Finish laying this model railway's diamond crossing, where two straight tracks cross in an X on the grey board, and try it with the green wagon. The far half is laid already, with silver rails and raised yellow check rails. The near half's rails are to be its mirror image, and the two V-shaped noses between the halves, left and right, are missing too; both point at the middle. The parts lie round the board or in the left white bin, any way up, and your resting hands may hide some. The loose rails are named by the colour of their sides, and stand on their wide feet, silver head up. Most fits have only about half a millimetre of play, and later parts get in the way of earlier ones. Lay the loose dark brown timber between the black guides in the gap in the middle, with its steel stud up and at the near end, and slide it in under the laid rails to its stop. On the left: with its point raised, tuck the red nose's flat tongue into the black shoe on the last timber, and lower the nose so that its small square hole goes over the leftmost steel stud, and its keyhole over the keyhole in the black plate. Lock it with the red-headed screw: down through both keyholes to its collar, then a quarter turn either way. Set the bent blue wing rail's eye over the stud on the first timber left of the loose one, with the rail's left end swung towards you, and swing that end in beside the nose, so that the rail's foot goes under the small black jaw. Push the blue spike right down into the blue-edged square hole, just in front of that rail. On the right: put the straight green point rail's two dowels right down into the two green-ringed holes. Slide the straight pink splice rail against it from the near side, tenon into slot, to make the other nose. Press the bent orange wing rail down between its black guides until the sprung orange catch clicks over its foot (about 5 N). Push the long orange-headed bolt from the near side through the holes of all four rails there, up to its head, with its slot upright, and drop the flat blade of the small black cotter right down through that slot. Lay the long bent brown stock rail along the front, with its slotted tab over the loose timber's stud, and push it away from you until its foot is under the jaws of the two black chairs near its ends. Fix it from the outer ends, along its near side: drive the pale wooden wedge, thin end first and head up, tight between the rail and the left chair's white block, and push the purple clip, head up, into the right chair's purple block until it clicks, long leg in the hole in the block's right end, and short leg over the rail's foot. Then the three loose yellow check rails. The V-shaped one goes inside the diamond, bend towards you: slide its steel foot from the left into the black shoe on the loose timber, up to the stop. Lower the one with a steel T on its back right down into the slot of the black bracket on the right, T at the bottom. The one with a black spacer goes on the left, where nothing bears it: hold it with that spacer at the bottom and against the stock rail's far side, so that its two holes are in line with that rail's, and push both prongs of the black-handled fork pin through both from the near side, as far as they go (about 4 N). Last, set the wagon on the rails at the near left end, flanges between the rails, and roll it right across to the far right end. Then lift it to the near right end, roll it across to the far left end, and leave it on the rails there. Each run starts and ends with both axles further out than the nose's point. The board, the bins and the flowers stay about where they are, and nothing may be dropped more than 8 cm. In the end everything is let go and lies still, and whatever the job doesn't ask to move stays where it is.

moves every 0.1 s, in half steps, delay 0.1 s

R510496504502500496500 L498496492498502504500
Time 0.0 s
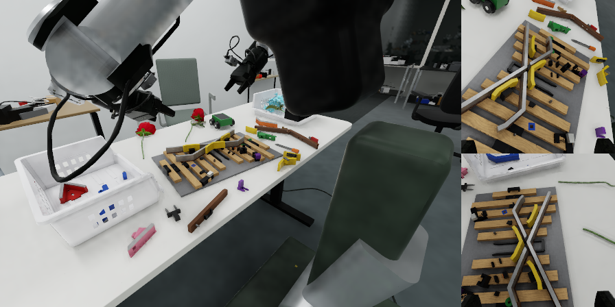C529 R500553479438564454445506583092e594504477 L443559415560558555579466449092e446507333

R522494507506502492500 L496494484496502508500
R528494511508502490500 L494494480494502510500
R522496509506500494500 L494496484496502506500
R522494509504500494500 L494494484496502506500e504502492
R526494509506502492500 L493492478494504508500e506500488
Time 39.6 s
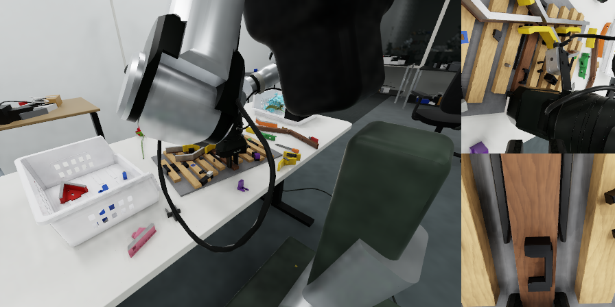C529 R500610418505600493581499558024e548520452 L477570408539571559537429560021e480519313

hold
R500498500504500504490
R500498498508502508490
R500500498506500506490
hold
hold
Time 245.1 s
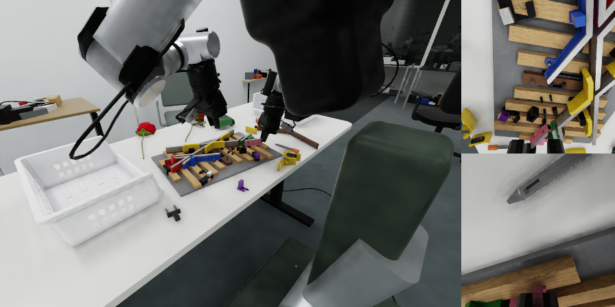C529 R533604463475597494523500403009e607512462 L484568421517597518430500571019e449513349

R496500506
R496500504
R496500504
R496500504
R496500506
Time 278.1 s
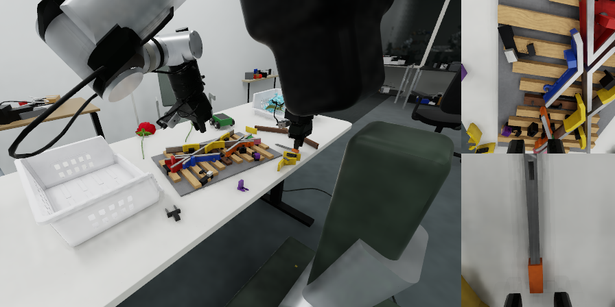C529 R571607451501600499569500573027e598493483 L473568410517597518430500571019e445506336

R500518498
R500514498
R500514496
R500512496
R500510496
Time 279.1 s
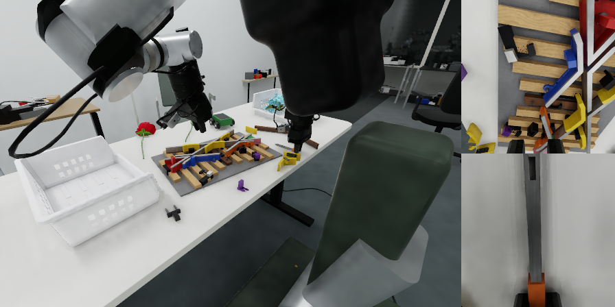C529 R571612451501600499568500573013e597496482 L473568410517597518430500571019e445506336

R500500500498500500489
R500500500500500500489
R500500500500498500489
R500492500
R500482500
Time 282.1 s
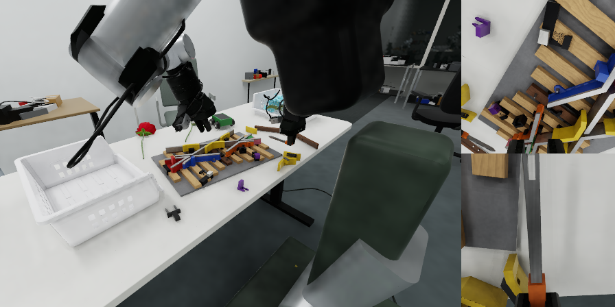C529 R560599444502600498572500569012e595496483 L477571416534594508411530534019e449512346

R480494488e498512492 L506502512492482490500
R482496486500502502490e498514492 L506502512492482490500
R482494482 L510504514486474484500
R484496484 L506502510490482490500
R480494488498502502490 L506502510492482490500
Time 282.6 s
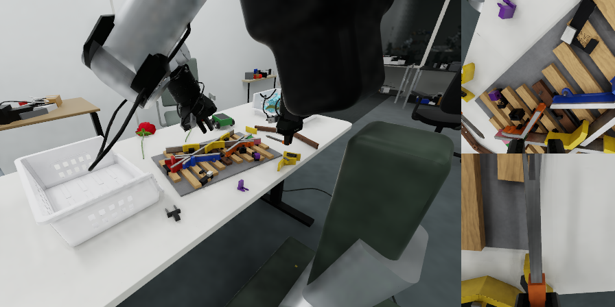C529 R556598441502600498573500568012e593499482 L478572418543590506410543512019e451514349

R478492487500504500490 L508504512488474484500
R482494488 L506502510492482488500
R482496484498502502490 L506502510490482488500
R478496485498504500490 L510504512486474484500
R480496488 L506502510492484490500
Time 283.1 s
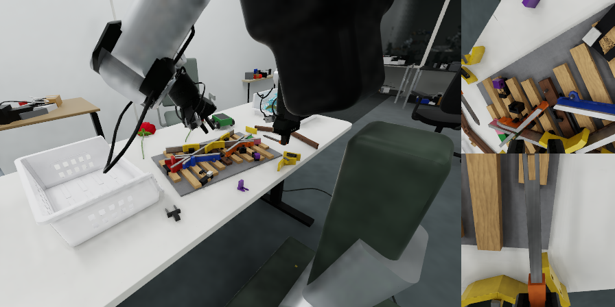C529 R552596438502600498575500566012e590501481 L480573421552585506415552491019e453516352

R480498488500502502490 L506502510492482490500e498498508
R478498487500504500490 L508502512486474484500e500500510
R482498490 L504504506490484490500
R480498490 L506502510490482490500
R478498489502504500490 L508502514486472484500
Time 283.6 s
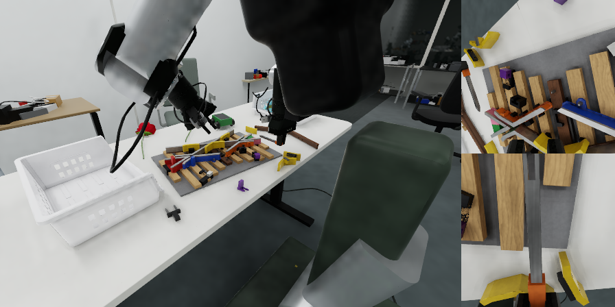C529 R548596436502600497576500564012e587503480 L481574423559581508424558471019e454516353

R482500488e494516488 L506502510492482488500
R482502488500502500490 L508504510492482488500
R482504486498504500490 L510504514488474484500
R474508485498506500490 L510504516484470482500
R476512489 L510504516484470482500
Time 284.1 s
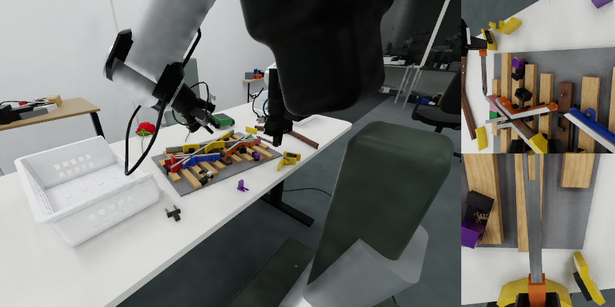C529 R543596433502600498579500562012e584507478 L483574425566574513440562449019e456518354

R482508492 L508502510492482488500
R486508492500504500490 L506504508492484490500
R484510492 L506504512490478488500
R484508490 L508502512492480488500
R484508492500504502490 L508502510490482488500
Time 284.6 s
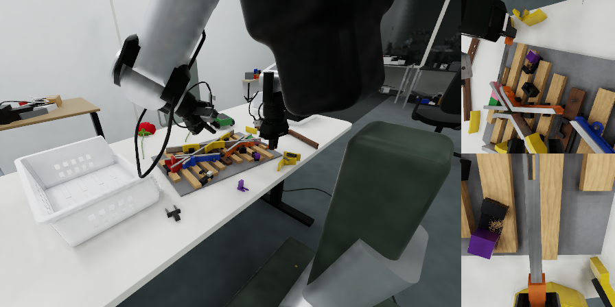C529 R539598431502600497580500560012e581510475 L484575428570568520458562433019e458519355

R486510494 L508504510490480488500
R488510494 L508504510492480488500
R490506494 L506502506494488492500
R494506496 L506502508492488492500
R496510500 L506502512492482488500
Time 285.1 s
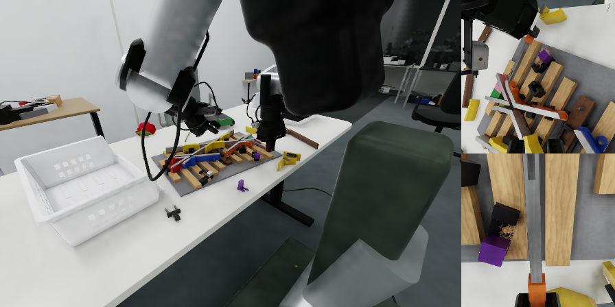C529 R537600430502600498581500558012e579511474 L485576430572564525474559424019e460521355

R496510502 L506502512492482488500
R498508500 L506502506492486492500
R498508498 L506500508494488492500
R498508498 L506502508494488492500
R500508498 L506502508494488492500
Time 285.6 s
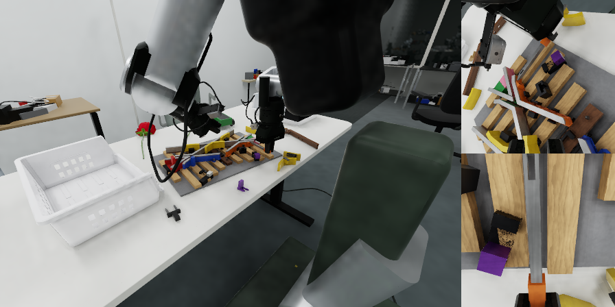C529 R536602431501600498581500558012e578512474 L486577432574561530489555417019e462522355

R500508498 L506502508494488492500
R500510498 L506502508494486492500
R500506498 L504502504496492494500
R500506498 L506502504496494494500
R498508498 L506500508496490494500
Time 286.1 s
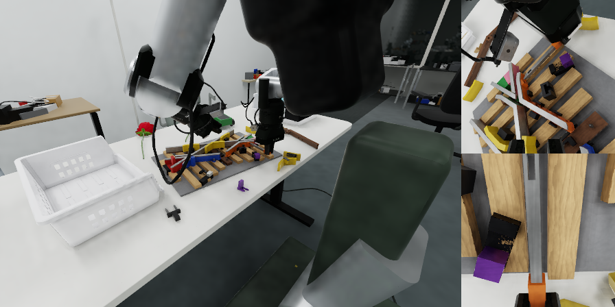C529 R536603431501600498581500558012e578512473 L487578434574558534500551414019e464523354

R500508498 L506500510496488492500
R500508498 L506502506494488492500
R500508500 L504502508494488492500
R498506500 L504502506496492494500
R500504498 L504500504498496496500
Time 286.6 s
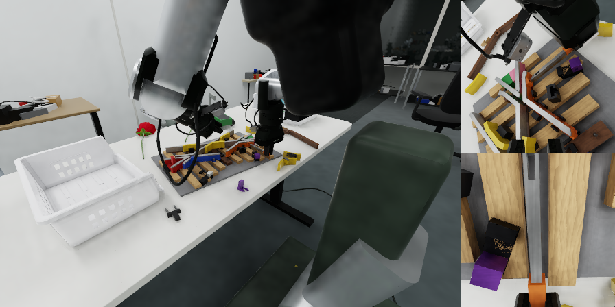C529 R535605431501600498581500558012e578513473 L488578435573556539510547412019e466524354

R500502496
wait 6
R498500502502502500490
R498500504502502502490
R496500506
R496500508
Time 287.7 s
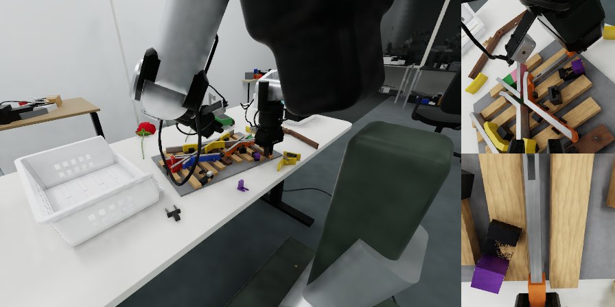C529 R535605431501600498581500558012e578513472 L489578436574555539512546412019e466524354

R496500508
R494498510
R494498510
R494498510
R496500510
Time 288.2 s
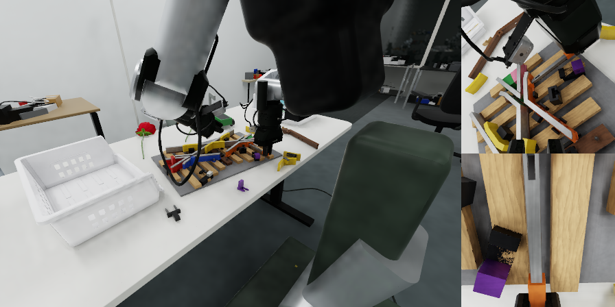C529 R534605432501600498581501558012e577513473 L489578436574555539512546412019e466524354

R494500512
R496498510
R494498510
R494500510
R494500510
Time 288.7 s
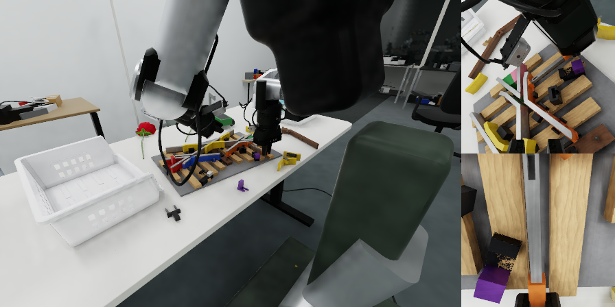C529 R534605433501600498581501558012e577512473 L489578436574555539512546412019e466524354

R494498510
R492498512504500502490
R492500514
R492500512
R494498508
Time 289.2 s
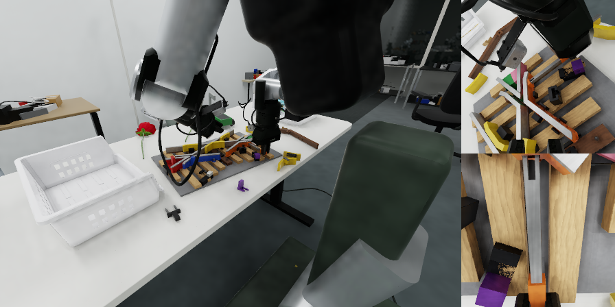C529 R533605435500600499581500558012e577512474 L489578436574555539512546412019e466524354

R494498508
R494498510
R492498512
R492498512
R494500510
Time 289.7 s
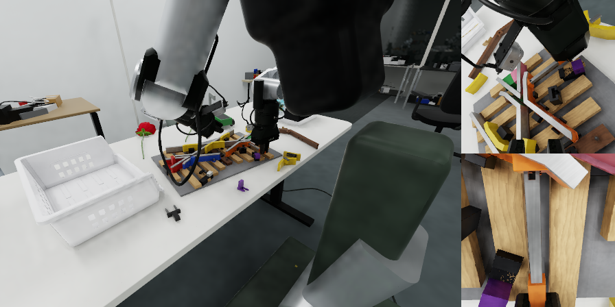C529 R532605436500600499581500558012e576511474 L489578436574555539512546412019e466524354

R494500510
R494498510
R492498512
R492498512
R494498510
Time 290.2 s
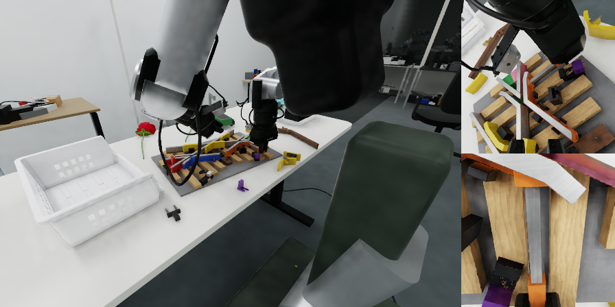C529 R531605438500600499581500558012e576511474 L489578436574555539512546412019e466524354

R494498510
R494500510
R492500512
R492498512
R494498510
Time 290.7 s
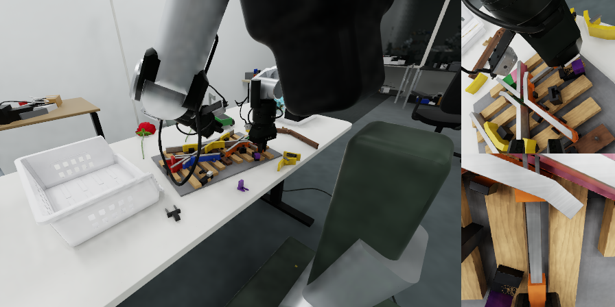C529 R530605439500600499581500558012e575511475 L489578436574555539512546412019e466524354

R494498510
R492498510
R492498512
R492498512
R494498510
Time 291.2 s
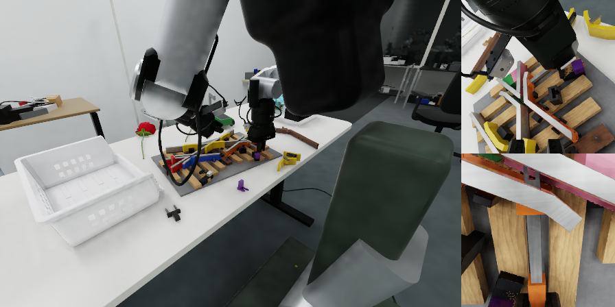C529 R529605440500600499581500558012e575510475 L489578436574555539512546412019e466524354

R494498510
R492498510
R490498512
R490498512
R494498510
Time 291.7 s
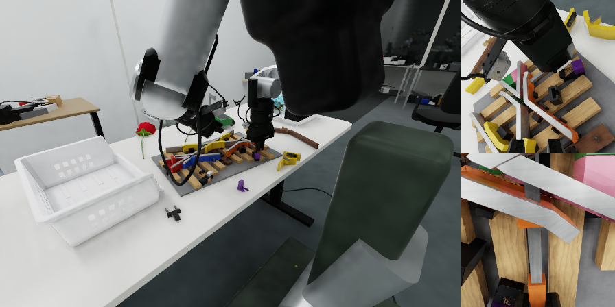C529 R528605442500600499581500558012e574510476 L489578436574555539512546412019e466524354

R494498508
R492498510
R490498512
R490498512
R494498508
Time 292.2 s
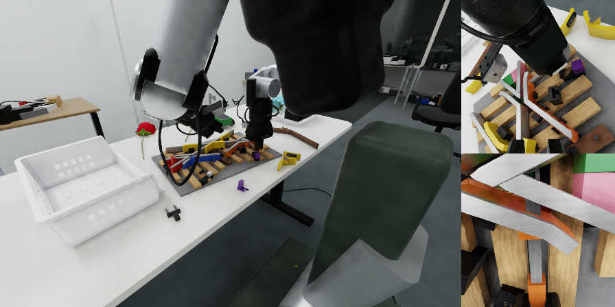C529 R527605443500600499581500558012e574509476 L489578436574555539512546412019e466524354

R494498508500502500490
R492498510
R492498512
R492498512
R494498510
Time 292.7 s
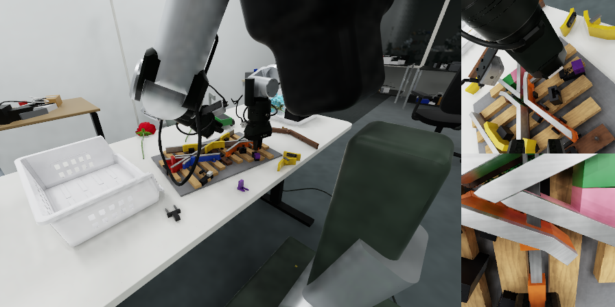C529 R526605445501600499582500558012e573509476 L489578436574555539512546412019e466524354

R494498510e506502498
R494498510e504502498
R494500508
R494500508
R494500508
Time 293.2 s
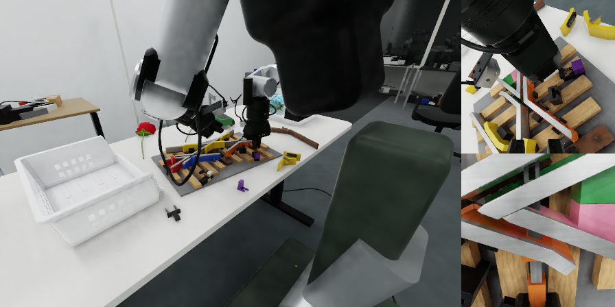C529 R525605446500600499582500558012e573509476 L489578436574555539512546412019e466524354

R494498508
R494498508
R494498510
R492500510
R494500508
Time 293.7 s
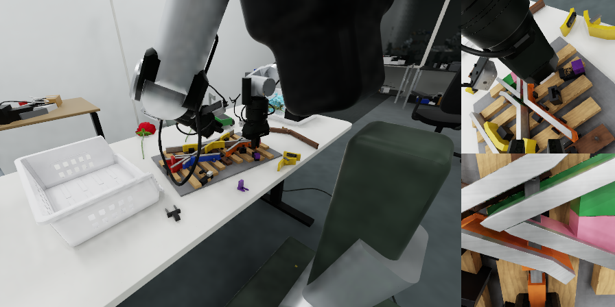C529 R524605448500600499582500558012e573509476 L489578436574555539512546412019e466524354

R494498508
R494498508
R492498510
R492498510
R494498508
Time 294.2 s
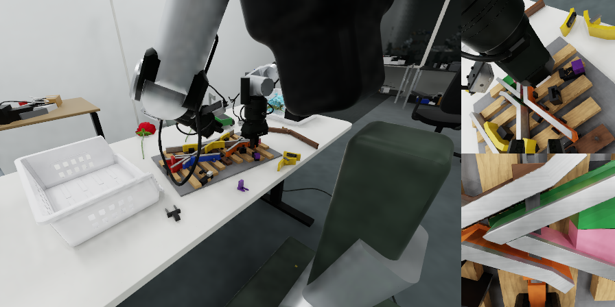C529 R523605449500600499582500558012e572509477 L489578436574555539512546412019e466524354

R496498506
R496500506
R494500508
R494498508
R496498506
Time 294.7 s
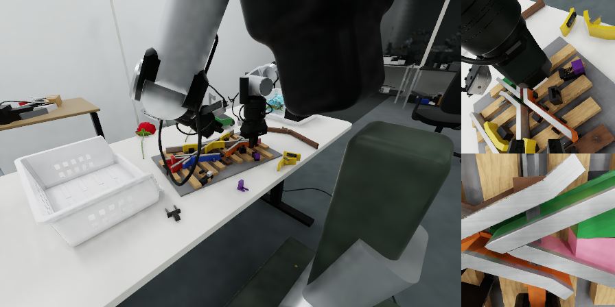C529 R522605450500600499582500558012e572508477 L489578436574555539512546412019e466524354

R498498504
R498498504
R496498504
R498498502
R498500502
hold
R498500502500500500514
R498500502500500500508
hold
R504500498
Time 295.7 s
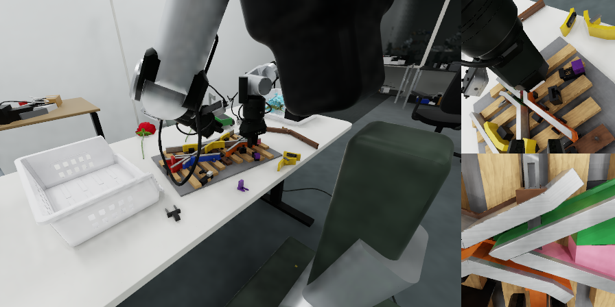C529 R521605451500600499582500557020e571508477 L489578436574555539512546412019e466524354

R504500498
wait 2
R502472498
R502444498
R496460502
R496488504
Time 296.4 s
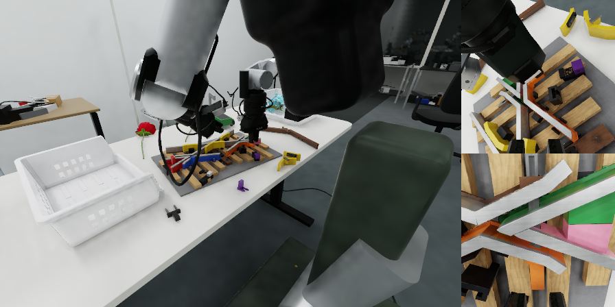C529 R522599450501600499582500558020e572506479 L489578436574555539512546412019e466524354

hold
hold
L496500496504504506510
L490498492508508512510
L482500486514514518506
L478502485519520524500
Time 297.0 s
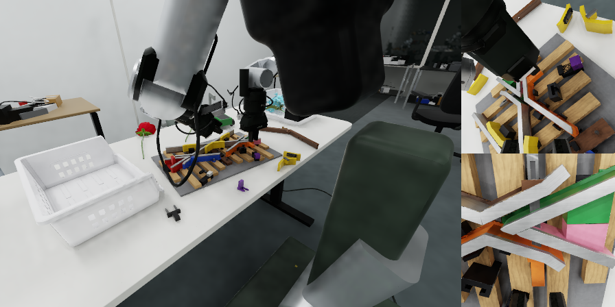C529 R522598450501600499582500558020e572505479 L487577435572557539506551414028e465524353

L476502483519522526500
L474502483519522524500
L484504486510512514500
L484504486510512514500
L480504484514520520500
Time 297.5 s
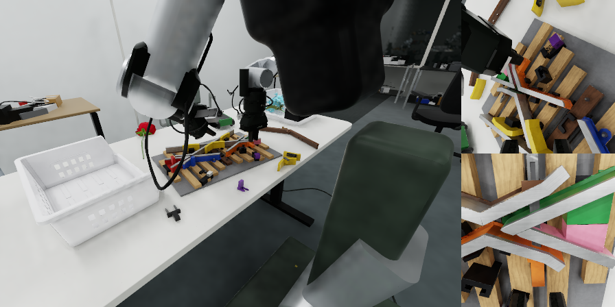C529 R522598450501600499582500558020e572505480 L482578432568564537482563424028e462522350

L482504488508514514500
L482502488510514514500
L478502485514520520500
L480504484510514516500
L482506484508514514500
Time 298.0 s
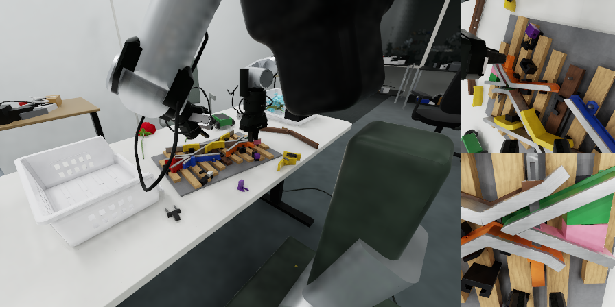C529 R522598450500600499582500557020e572505480 L477578428563570535461567436028e460521347

L478506483510520516500
L480504486510516514500
L480504486510516514500
L478506483510520518500
L480506484508516516500
